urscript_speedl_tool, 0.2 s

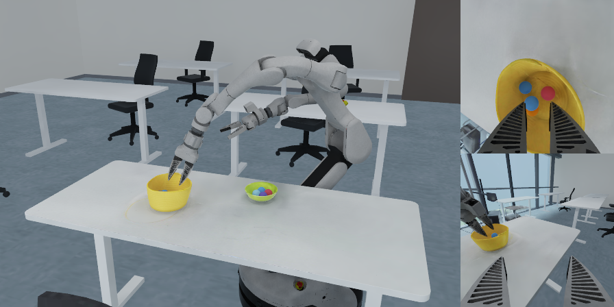R -24 642 2064, -88 37 -31, -33 1 95, 119. L -246 743 1693, -42 91 -1, 90 42 -13, 45. Camera 859, 0 34 94, 100 0 0

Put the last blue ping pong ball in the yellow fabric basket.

speedl(in_tool([0.000, 0.000, 0.000, 0.00, 0.00, 0.00]), a=5) # right
rq_move(2) # right
speedl(in_tool([0.014, 0.042, -0.192, 0.00, 0.00, 0.00]), a=5) # left
rq_move(148) # left
